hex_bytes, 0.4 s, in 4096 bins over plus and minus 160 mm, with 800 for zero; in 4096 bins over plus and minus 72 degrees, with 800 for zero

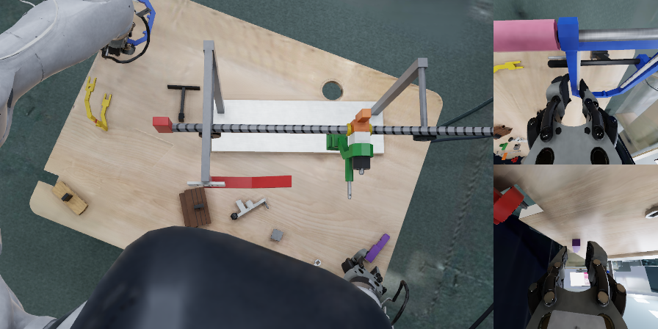R 258 1063 -47, 31 87 39, -78 0 63, 34. L -271 1017 444, -11 98 17, 25 -14 96, 15. Camera 1092, 0 99 16, 100 0 0

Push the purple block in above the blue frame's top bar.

8007FD8907FE8107F8FFF800800800800800800FFF
